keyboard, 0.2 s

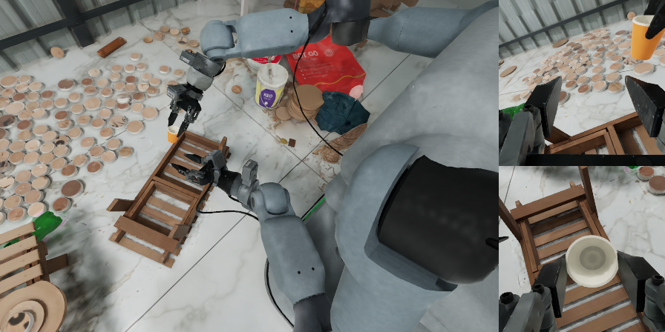R -161 640 448, -42 72 -55, -77 4 64, 41. L -126 639 341, -88 18 45, 48 36 80, 56. Camera 933, 11 88 46, 99 -13 0

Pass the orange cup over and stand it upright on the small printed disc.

R> a2 r4 s8 x2 L> d4 r1 w12 e1 x1
